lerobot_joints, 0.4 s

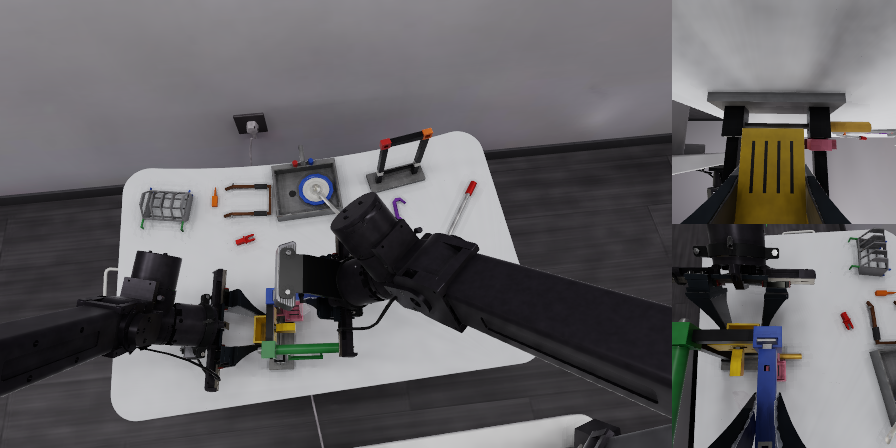R joints 41 99 57 -14 -23 -39, 270 12 147, 9 64 -77, 99 -10 4, 13. L joints -16 108 40 -7 48 -106, 242 93 65, -8 -76 -64, 99 -11 -1, 40. Camera 135 -7 743, 37 -5 -93, -13 -99 0
{"right_j1.pos": 40.8, "right_j2.pos": 98.6, "right_j3.pos": 57.3, "right_j4.pos": -14.3, "right_j5.pos": -23.2, "right_j6.pos": -38.7, "right_grip.pos": 14, "left_j1.pos": -16.4, "left_j2.pos": 107.8, "left_j3.pos": 40.1, "left_j4.pos": -6.9, "left_j5.pos": 48.3, "left_j6.pos": -106.4, "left_grip.pos": 45}

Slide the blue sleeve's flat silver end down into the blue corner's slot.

{"right_j1.pos": 40.9, "right_j2.pos": 98.8, "right_j3.pos": 58.2, "right_j4.pos": -15.5, "right_j5.pos": -23.0, "right_j6.pos": -38.8, "right_grip.pos": 29, "left_j1.pos": -16.6, "left_j2.pos": 107.8, "left_j3.pos": 39.9, "left_j4.pos": -6.5, "left_j5.pos": 48.3, "left_j6.pos": -106.6, "left_grip.pos": 0}
